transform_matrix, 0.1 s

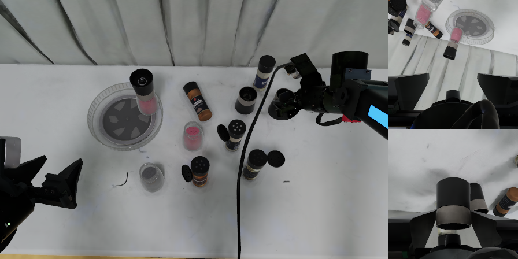R 543 -207 88, 47 42 -78, -49 86 16, 50. L 310 238 244, 82 -30 -48, 17 94 -30, 79. Camera 149 1 719, 44 2 -90, 3 -100 -1
right matrix: -0.735 -0.490 0.469 0.543 -0.305 0.856 0.418 -0.207 -0.606 0.164 -0.778 0.088; gripper: 0.050
left matrix: -0.546 0.165 0.821 0.310 -0.169 0.939 -0.301 0.238 -0.820 -0.303 -0.485 0.244; gripper: 0.079

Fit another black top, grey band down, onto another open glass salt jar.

right matrix: -0.798 -0.417 0.436 0.543 -0.201 0.865 0.459 -0.198 -0.569 0.278 -0.774 0.116; gripper: 0.032
left matrix: -0.527 0.157 0.835 0.323 -0.290 0.890 -0.351 0.212 -0.799 -0.427 -0.423 0.244; gripper: 0.080
